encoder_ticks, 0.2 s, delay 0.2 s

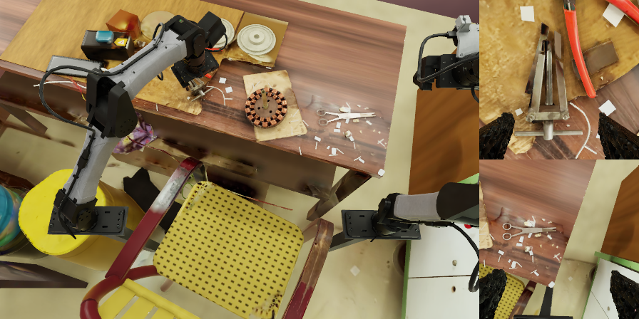R joints -13 78 98 -84 -6 -13, 277 -454 298, 44 1 -90, 2 -100 0, 94. L joints -38 143 137 -74 -14 -72, 439 127 75, 28 10 -96, 56 -82 8, 78. Camera -157 -10 888, 36 0 -93, 1 -100 1
1900,2935,3166,1088,1983,1901,94,1616,3677,3607,1201,1884,1231,78

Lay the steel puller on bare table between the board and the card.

1900,2935,3166,1088,1983,1901,94,1616,3697,3593,1207,1884,1244,79
